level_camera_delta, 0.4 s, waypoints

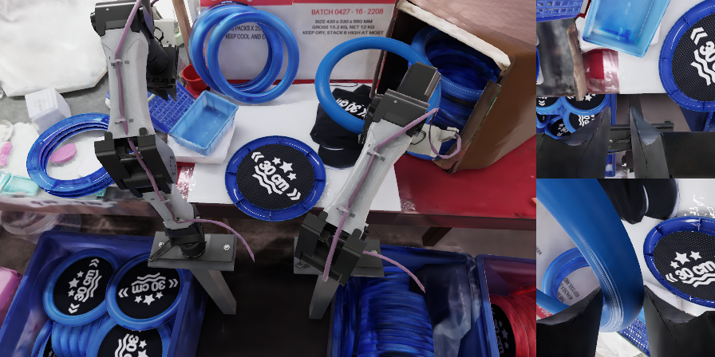R 206 604 514, 13 82 56, -28 57 -77, 37. L -254 561 598, 4 90 43, 100 -1 -8, 18. Camera 872, -3 84 53, 100 4 0

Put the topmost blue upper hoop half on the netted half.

R479556481489447493463 L500500500500500500501
